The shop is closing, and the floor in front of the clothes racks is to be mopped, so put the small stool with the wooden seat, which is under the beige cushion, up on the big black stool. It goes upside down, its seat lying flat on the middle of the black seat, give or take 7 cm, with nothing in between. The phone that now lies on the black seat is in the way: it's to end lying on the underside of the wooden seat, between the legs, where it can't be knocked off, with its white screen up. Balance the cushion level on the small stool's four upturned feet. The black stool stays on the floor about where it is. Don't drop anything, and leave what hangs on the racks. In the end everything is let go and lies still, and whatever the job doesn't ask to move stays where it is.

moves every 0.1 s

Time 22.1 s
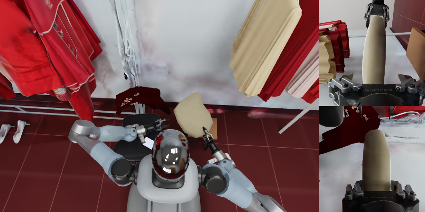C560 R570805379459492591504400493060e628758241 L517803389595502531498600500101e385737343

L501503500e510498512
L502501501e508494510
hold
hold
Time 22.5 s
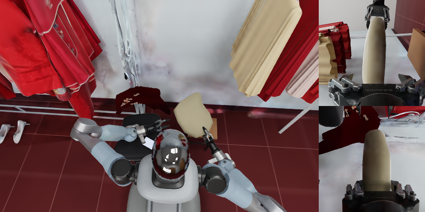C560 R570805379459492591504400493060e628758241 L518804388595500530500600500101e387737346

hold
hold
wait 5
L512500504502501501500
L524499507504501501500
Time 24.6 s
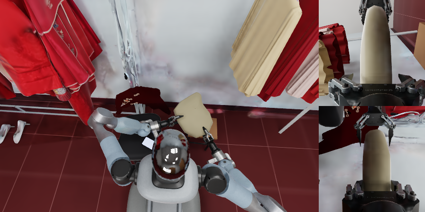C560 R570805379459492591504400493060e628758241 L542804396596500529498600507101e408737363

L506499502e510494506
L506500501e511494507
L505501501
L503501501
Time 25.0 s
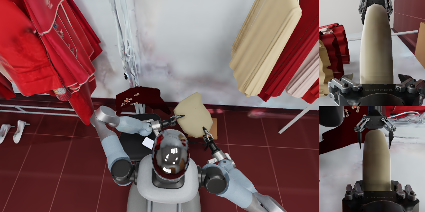C560 R570805379459492591504400493060e628758241 L544804397596500529498600507101e411736365

L501500501500500501460
L500500500500500500460
L500499499500500500460
L500501499500500500460
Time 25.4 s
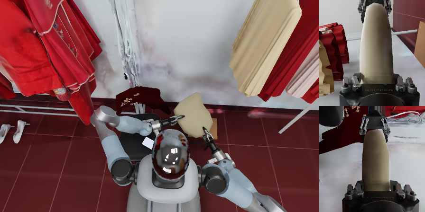C560 R570805379459492591504400493056e628758241 L544804397596501529497600507062e412736365

R500501500500499501460 L501499498500500500460
R500501500500499501460 L501499498500500500460
R499500500500500500460 L500499498500500499460
R499500499500500500460 L500499499500501499460
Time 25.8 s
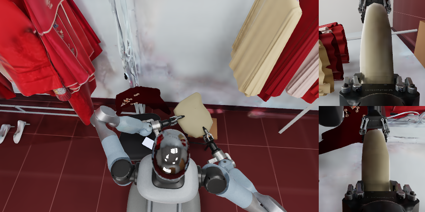C560 R570805379459492591505400493055e628758241 L544804397596501529497600507061e412736365

hold
hold
hold
hold
hold
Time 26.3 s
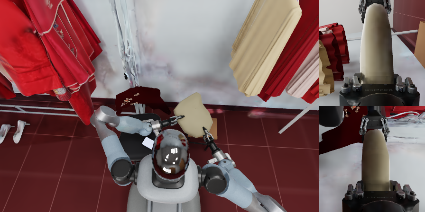C560 R570805379459492591505400493055e628758241 L544804397596500529497600507061e412736365

R500501500500500500540
R500501500500500500540
R500501500500500500540 L501499500500499500460
R501503500499500500524 L499499502500499500460
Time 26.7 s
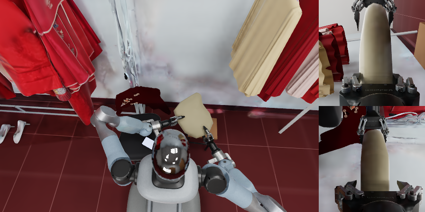C560 R570804379458491590505400492097e628758241 L544804396596501528497600507065e412736365

R501503500499500499511 L499499502500499500460
R501502500 L499499502500499500460
L499499502
hold
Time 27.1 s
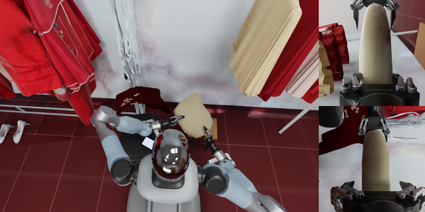C560 R570805379458492591505400493103e629757241 L544804397596501529497600507065e412736365

hold
R507502487
R513503474
R515506467
R515506467
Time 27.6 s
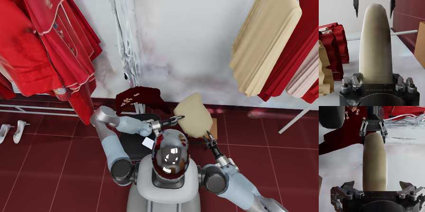C560 R575805369458491591505400492103e629751237 L544804397596501529497600507065e411736364

R514508470 L490490498499500499490e495488498
R513510473 L479481496498500498490e484482493
R510516481 L474478494498500497490
R508521488 L475479492498500497490
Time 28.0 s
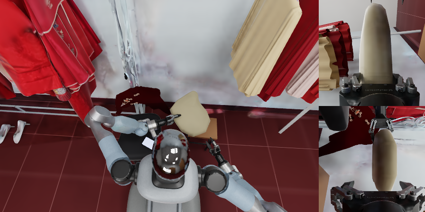C560 R579810359458492590504400493103e628748234 L536796396595498530500600505065e405730361

R505525495500500501493 L476479490498500498490
R503528499500500501493 L475479490498500498490
R503529501500501500491 L475479490498500498490
R503528501500501500494 L475479490499500498490
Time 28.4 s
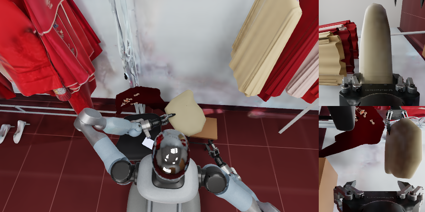C560 R580821358458491591505400493095e625757234 L526788393595496531503600502065e394724353

R502527501499502500493 L476478490499500498490
R502527502499503500495 L476478490499499498490
R502526503498507500495 L476479490
R503525504497511500500 L476480489499499498490
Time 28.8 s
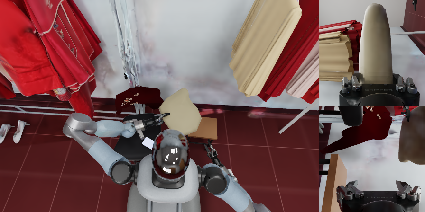C560 R581831360466494594504400495088e619766233 L515778389594494532506600502065e384719342

R501523503495513500500 L476479490e473495463
R501522504495515500500 L475479490499499499490e473497459
R499519504495515500495 L475477492500497498490
R499521504495515500495 L476478491500497498490
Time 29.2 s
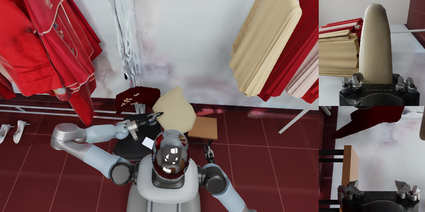C560 R583841361487502599502400502084e609773227 L505769386593492535508600502065e374717325

R499519506496515500495 L476479491500498499490
R499520505496515500500 L475478493501497499490
R499519505496515500500 L475477494501496499490
R499520506495515500500 L476477493500496498490
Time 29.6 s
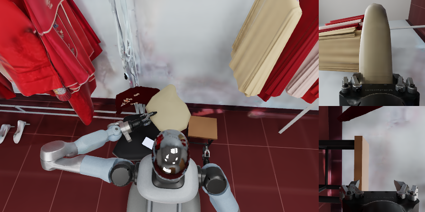C560 R584851363510509599502400509081e597780224 L494761383592491539508600503065e366723301

R497511504498508501500 L477474494501496498490
R497501503 L478473495501496498490
L479469496501495498490
L480469496501495499490
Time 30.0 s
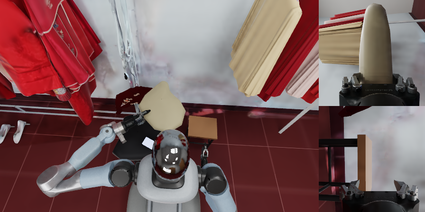C560 R583852363514510598503401510081e593783224 L485751382589491546509600504065e367739276

L481468495501496499490e510519460
L482470495500496499490e510513466
L482472494500496500490
L482472494501496500490
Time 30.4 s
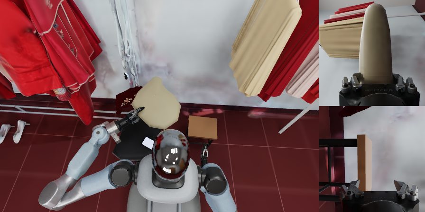C560 R583852364514510598503400510081e593783225 L477739380585490551509600505065e371746261

L482472494501495500490
L482473494500495500490
L482472494500495500490
L482472494501495501490
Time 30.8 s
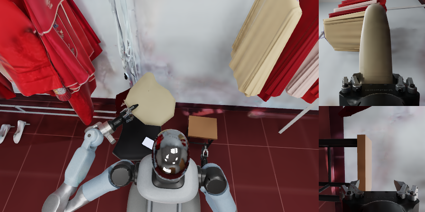C560 R583852364514510599503400509081e593783225 L469727378581490558508600506065e376750251

L481473495501495501490
L481474496500495500490
L480474496500494500490
L480473496500493501490
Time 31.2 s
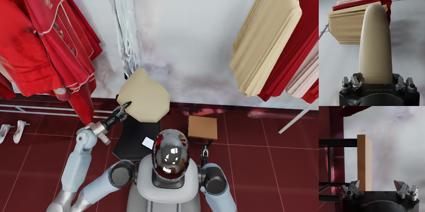C560 R583852364514510599503400509081e593783225 L461716376576491564507600506065e379751246

L480473496500493501490
L480473497500493501490
L488485499500496501490
L489486499500496500490
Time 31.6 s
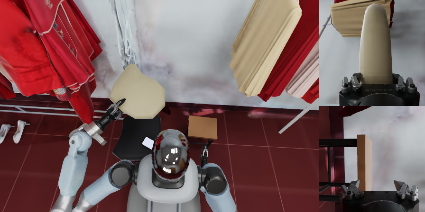C560 R583852364514510599503400509081e593783225 L455707375571492570505600507065e381752243

L486485499498495500490
L486483499499495500490
L491491500
L492493501500498500490
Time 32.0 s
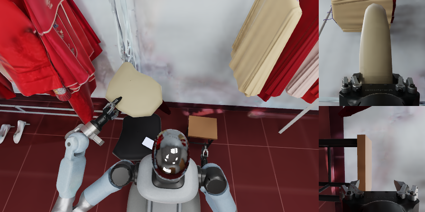C560 R583852364514510599503400509081e593783225 L451702374567493574504600506065e381752243

L491492501499497500490
L491491501499497499490
L493493501
L494495501500499500490
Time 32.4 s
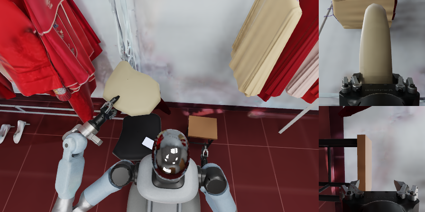C560 R583852364514510599503400509081e593783225 L449699374565493576504600506065e381752243

L494496501500498500490
L495496501
L495496501499499499490
L494495501
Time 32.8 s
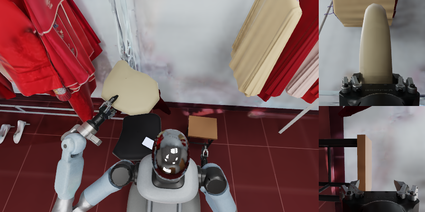C560 R583852364514510599503400509081e593783225 L447697374564493577504600506065e381752243

L496497501
L498499501
L498500502
L499500502
L499500501
L498500501
hold
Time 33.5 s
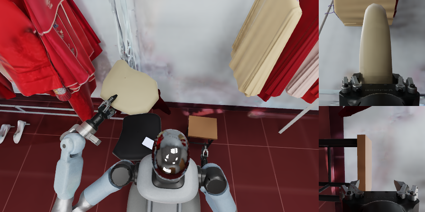C560 R583852364514510599503400509081e593784225 L446696374563493577504600506065e381752243

hold
hold
hold
R501509511501500500500
R503517522503500499500
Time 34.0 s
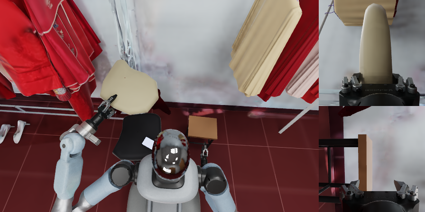C560 R584854367514508599503400508081e592786227 L446696374563493577504600506065e381752243

R504521527505500499500
R504523526505500499500
R504522527503500499500
R504520528502500499500
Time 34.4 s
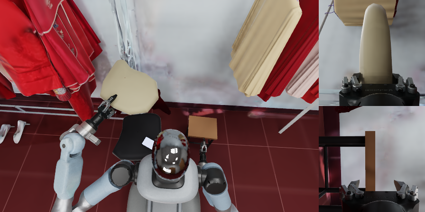C560 R585862378514502599502400501081e588797239 L446696374563493577504600505065e381752243

R504513530502500499489
R504509528501500499489
R503505520500500500492
R501504516499500500490
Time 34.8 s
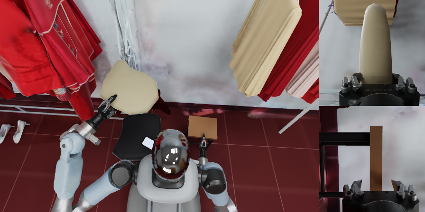C560 R587865388514500599501400500069e587802248 L446696374563493577504600505065e381752243

R501503514500500500492
R501501514500500500495
R501502511
R500501508
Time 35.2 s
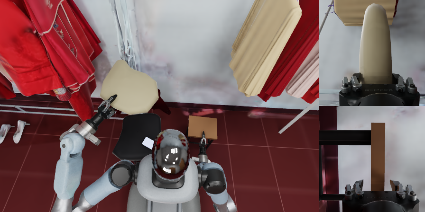C560 R587865393515500599501400500063e586804251 L446696374563493577504600505065e381752243

R500501506500500500489
R499502506500500500489
R499502507500500500493
R500501507
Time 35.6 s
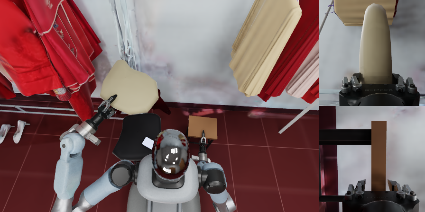C560 R588865396515500599501400500053e586805253 L446696374563493577504600505065e381752243

R500501506
R499501503500499500460
R499501501500499500460
R499501500499500500460
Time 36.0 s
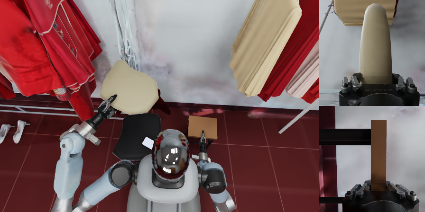C560 R588865397514500599502400499026e586805255 L446696374563493577504600505065e381752243

R499502500499500500475
R499502499500500500475
R500501499500500500475
R500502499
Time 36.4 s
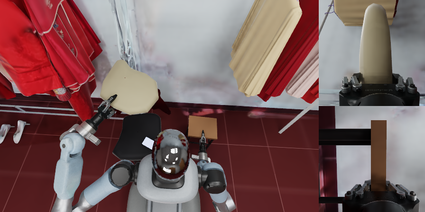C560 R588865397514499599501400499026e586805254 L446696374563493577504600505065e381752243

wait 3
R500490500
R500478500
R513475499
R527473501505500499490
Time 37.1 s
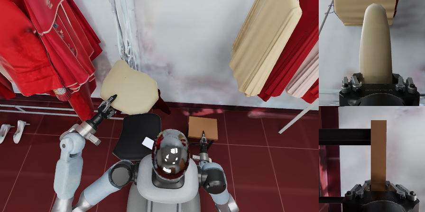C560 R590864395514504599503400504026e589802251 L446696374563493577504600505065e381752243

R537471504507501498490
R538468505507501497490
R535468505507500498490
R535468504507500498490
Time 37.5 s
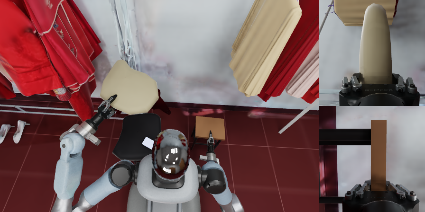C560 R603860394514503599501400502026e595799250 L446696374563493577504600505065e381752243

R535469503507500497490
R537470503507500497490
R538471502507500498490
R538471502506501498490
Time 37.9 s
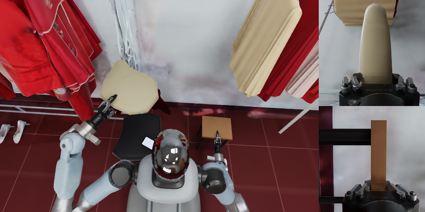C560 R617857392514500599500400501026e601796250 L446696374563493577504600505065e381752243

R538471501506501497490
R537471501506501497490
R524474503506501498490
R522474504506501498490
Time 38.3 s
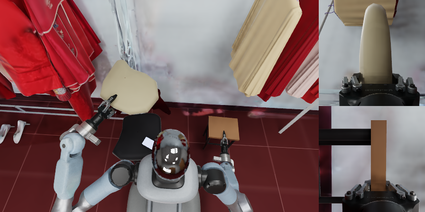C560 R628855390515500599498400500026e605793250 L446696374563493577504600505065e381752243

R521474504505500498490
R526473503505500497490
R520474505506501498490
R514475505506501499490
